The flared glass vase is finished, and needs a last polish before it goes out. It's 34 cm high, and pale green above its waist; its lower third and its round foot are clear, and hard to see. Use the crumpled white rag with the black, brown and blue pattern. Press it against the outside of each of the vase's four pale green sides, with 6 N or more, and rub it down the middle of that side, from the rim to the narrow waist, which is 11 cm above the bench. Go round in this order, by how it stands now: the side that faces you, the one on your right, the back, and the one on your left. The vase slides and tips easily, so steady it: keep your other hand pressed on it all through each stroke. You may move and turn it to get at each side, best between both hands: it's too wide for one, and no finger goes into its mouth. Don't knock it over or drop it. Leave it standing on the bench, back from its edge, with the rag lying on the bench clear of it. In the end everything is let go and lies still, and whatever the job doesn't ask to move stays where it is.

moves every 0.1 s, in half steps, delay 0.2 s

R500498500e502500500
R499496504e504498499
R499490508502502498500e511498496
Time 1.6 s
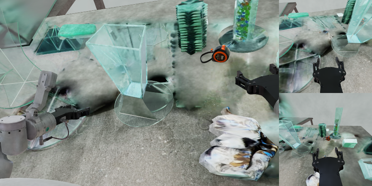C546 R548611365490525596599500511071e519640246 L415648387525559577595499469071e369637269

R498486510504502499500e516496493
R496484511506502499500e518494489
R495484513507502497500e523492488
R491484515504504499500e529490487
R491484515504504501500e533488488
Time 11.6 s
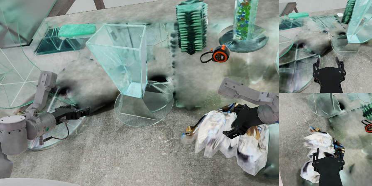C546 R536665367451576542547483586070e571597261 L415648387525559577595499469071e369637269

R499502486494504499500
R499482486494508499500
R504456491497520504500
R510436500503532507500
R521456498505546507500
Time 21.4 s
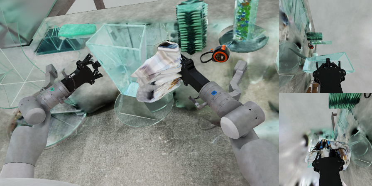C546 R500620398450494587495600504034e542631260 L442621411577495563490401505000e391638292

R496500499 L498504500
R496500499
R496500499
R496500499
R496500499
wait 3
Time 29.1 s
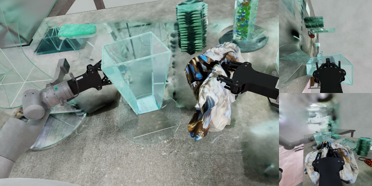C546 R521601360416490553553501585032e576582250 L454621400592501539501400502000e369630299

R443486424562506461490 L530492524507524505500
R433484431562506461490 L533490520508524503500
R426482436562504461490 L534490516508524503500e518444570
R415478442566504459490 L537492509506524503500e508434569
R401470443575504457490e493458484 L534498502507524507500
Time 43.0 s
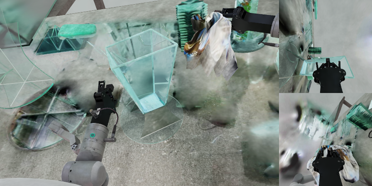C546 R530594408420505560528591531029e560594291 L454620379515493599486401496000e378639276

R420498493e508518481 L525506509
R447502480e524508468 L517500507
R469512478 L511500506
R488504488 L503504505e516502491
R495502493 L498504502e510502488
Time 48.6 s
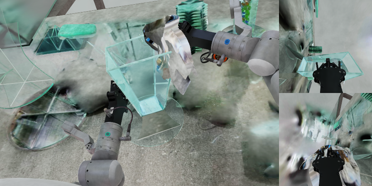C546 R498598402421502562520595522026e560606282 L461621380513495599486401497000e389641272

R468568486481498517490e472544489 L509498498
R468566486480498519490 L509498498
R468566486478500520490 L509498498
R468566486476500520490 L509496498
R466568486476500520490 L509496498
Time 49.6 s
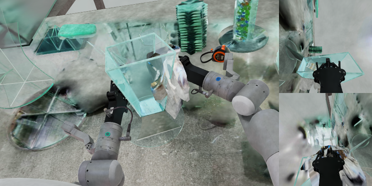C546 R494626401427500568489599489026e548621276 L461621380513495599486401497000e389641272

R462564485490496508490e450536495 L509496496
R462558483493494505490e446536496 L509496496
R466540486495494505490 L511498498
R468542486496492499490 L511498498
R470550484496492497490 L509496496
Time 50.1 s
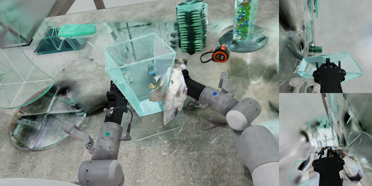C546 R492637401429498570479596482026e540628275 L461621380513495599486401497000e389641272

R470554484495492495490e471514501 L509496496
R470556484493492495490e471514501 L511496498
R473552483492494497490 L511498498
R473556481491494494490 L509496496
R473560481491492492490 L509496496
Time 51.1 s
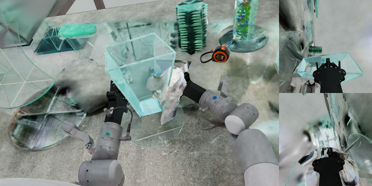C546 R493640402430493571476596485026e536630277 L461621380513495599486401497000e389641272

R469550480491490492490 L511498498
R469550480492490490490 L509496496
R471548480491490492490 L509496496
R473548481491490492490 L511496496
R473546481491492492490 L511496498
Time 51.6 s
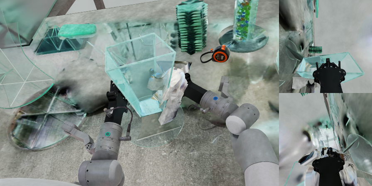C546 R493641402429494571476596485026e535629277 L461621380513495599486401497000e389641272

R475544483491492492490e492508490 L509498498
R475544483491492492490 L509496496
R477544483491492492490 L511496496
R477544483493492493490 L511496498
R479542484493492493490e496506489 L509496498
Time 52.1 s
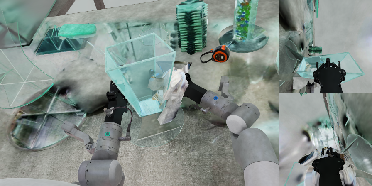C546 R493642402429495570477596484026e535629278 L461621380513495599486401497000e389641272

R479542484491494492490e496508487 L509496496
R479540484491494492490e497508485 L511496496
R479538484493494495490 L511496498
R479538484493494495490 L509496498
R479540484493494495490e498506487 L509496496
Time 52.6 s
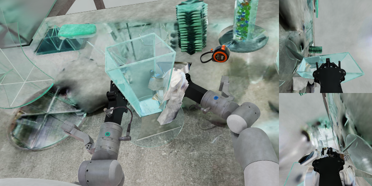C546 R494642402429496570478596483026e535629278 L461621380513495599486401497000e389641272

R481540484493494495490e498506487 L511496496
R481538484493494495490e498506487 L511496498
R479538484493494495490e498506487 L509498498
R480538486493494495490e498506487 L509496496
R480538486493494495490e498506487 L509496496
R480538486493492495490e499506486 L511496496
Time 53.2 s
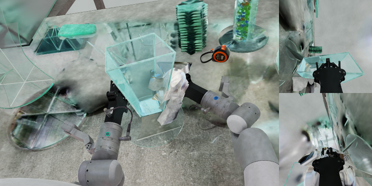C546 R494642402429495570478596483026e535629278 L461621380513495599486401497000e389641272

R480536486493492495490e499506486 L511496496
R478534486493494495490e499508484 L509496496
R478534486495494495490e497508481 L509498498
R480534486495494495490e497508483 L511496498
R480536486493494495490e499508482 L511496496
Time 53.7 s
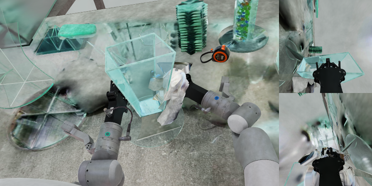C546 R494643402428495569477596483026e535629279 L461621380513495599486401497000e389641272

R480534486493494493490e499508482 L509496496
R480534486493494493490e499508482 L509496496
R480534486493494493490e499508482 L511496496
R480534486493494495490e499508482 L511496496
R482534487495496495490e499508482 L509496496
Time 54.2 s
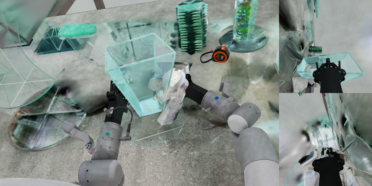C546 R494643402428496569478596483026e535629279 L461621380513495599486401497000e389641272

R482534489495496495490e499508482 L509496496
R482534487493494495490e499508482 L511498496
R480534486493494495490e499508482 L511496496
R480534486493494495490e499508482 L509496496
R480534486495494495490e499508482 L509496496
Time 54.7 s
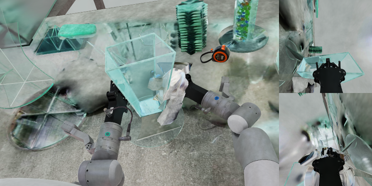C546 R494643402428496569478596483026e535629279 L461621380513495599486401497000e389641272

R482534489495494495490e499508482 L511496496
R480534488493494495490e499508482 L511496496
R478532488493496493490e499508482 L509496496
R478530488495496493490e500508480 L509496496
R481532484495494495490e499508482 L511496496
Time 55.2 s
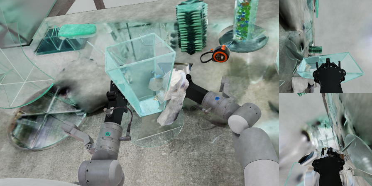C546 R494643403428496569478596483026e535629279 L461621380513495599486401497000e389641272

R481534484493494495490e499508482 L511496496
R481534484493494495490e499508482 L509498496
R482534487495494495490e499508484 L509496496
R482534487495494495490e499508484 L511496496
R482534487493494495490e499508482 L511496498
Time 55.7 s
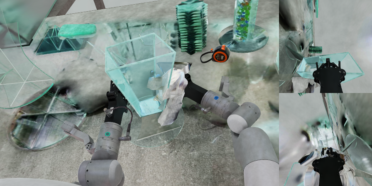C546 R494643403428496569478596483026e535629279 L461621380513495599486401497000e389641272

R480532486493494495490e499508482 L509496498
R480532486495494495490e499508482 L509496496
R480532488495494495490e499508482 L511496496
R480532488495494495490e499508482 L511496498
R480530488493494495490e499508482 L509496498
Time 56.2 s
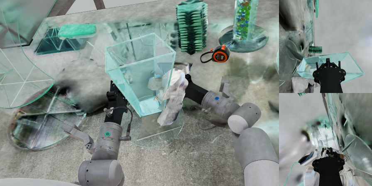C546 R494643402428496569478596483026e535629279 L461621380513495599486401497000e389641272

R480530488493496495490e500508480 L509496496
R480530486495496495490e500508480 L511496496
R480532486495494495490e499508482 L511496498
R480532486495494495490e499508484 L509496498
R480532486495494493490e499508482 L509496496
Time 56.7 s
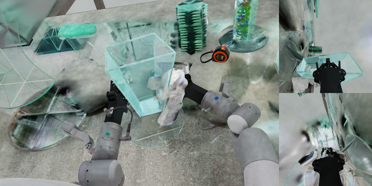C546 R494643403428496570477596483026e535629279 L461621380513495599486401497000e389641272

R480532486495494495490e499508482 L511496496
R480532486495494495490e499508482 L511496498
R480532486493494495490e499508482 L509496498
R478532486493494495490e499508482 L509496496
R480532486495494495490e499508482 L511496496
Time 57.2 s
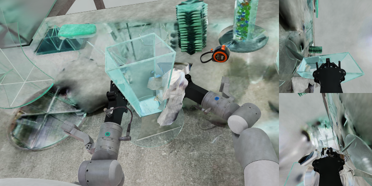C546 R494643402428496569477596483026e535629279 L461621380513495599486401497000e389641272

R480532486495494495490 L511496498
R480532486495494495490 L509496498
R478530488495494495490 L509496496
R478532488493494495490 L511496496
R497520495493494495490 L511496498
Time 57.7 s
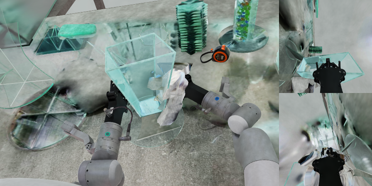C546 R494643402428496569477596483026e535629279 L461621380513495599486401497000e389641272

R516508503495494493490 L509496498
R545494508503502482490 L509496496
R565480512511510476490 L509496498
R559480499521518463490 L507498497
R544496482527522452490 L504498499
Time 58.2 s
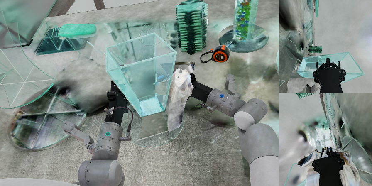C546 R499644403428502569486597483026e537628279 L461621380514495599486401497000e389641272

R532508469524518449490
R532510469520518447490
R534508470518516444490
R532508467515516442490
R532510469509514441490
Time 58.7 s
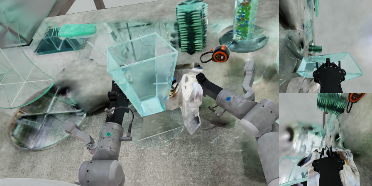C546 R511642400446514583529596503026e545627265 L462621380514495599486401497000e389641272

R530510469507512442490
R532512469503508440490
R530514467497508438490
R533510465493506440490
R531510465489504441490
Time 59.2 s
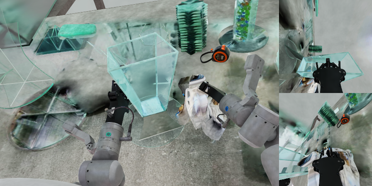C546 R521644393469532590575566502026e553623254 L462621380514495599486401497000e389641272

R537512464483502440490
R536512462478502441490
R537506464477504451490
R531506463474504463490
R524504470478506478490
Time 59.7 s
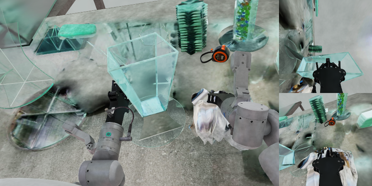C546 R531649383497555583598518492026e560616252 L462621380514495599486401497000e389641272

R517504477482508487490
R508500489491506494490
R498496502
R500496502
hold
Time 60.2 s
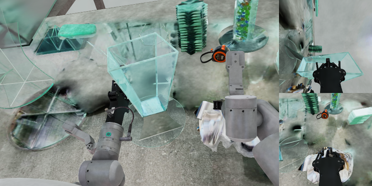C546 R536650377510567573599500486026e560615255 L462621380514495599486401497000e389641272

hold
hold
hold
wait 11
R501522504
R503544507
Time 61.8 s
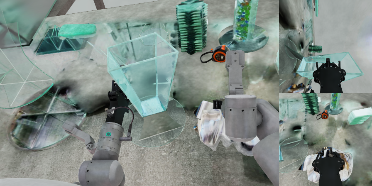C546 R536650377510567573599500486026e560616255 L462621380514495599486401497000e389641272

R501558504500498500490
R502558502
R502548500
R502538500
R500522500498500500540
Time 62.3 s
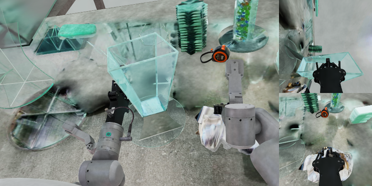C546 R537659379510566574599500486026e559616255 L462621380514495599486401497000e389641272

R498512498498500500540
R498506500500500500539
R500506498500500500519
R498506498498500502506
R498506498
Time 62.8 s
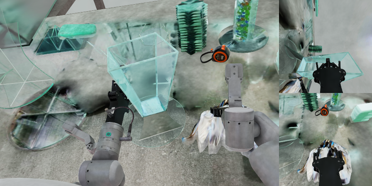C546 R537662379511566574599500486067e559617255 L462621380514495599486401497000e389641272

hold
hold
hold
R500482500500496500500
R500464500500494500500
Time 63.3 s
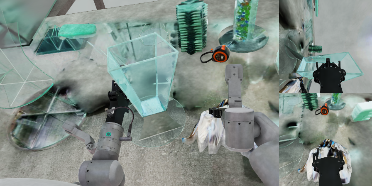C546 R537663379510567574599500486070e559617255 L462621380514495599486401497000e389641272

R526452493502490498500
R548452484502486498500
R566470474500488498500
R566482472498490498500
R553494475498494498500
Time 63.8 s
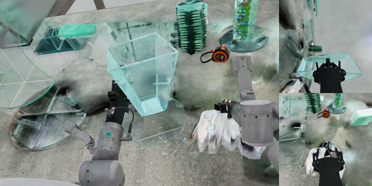C546 R541654377503566575600501495070e564609252 L462621380514495599486401497000e389641272

R542496483498496498500
R520500489
R511498496
hold
hold
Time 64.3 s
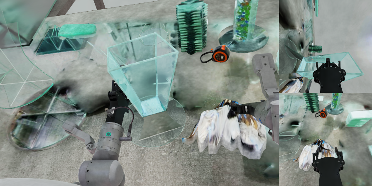C546 R551653373500567575600500500070e570600247 L462621380514495599486401497000e389641272

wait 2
R483504505496502499500
R468510510492506501500
R443512520491508502500
R434510525489508502500
R432516526487508504500
R440522526487510504500
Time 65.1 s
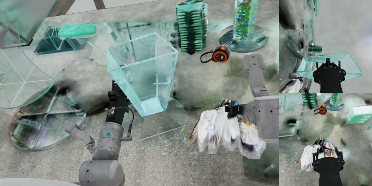C546 R545656374505572569600499494070e566607252 L462621380514495599486401497000e389641272

R460536517487508504500
R476540510489506504500
R491538504489508502500e491504525
R493522503494504501500e503494517
R501514504
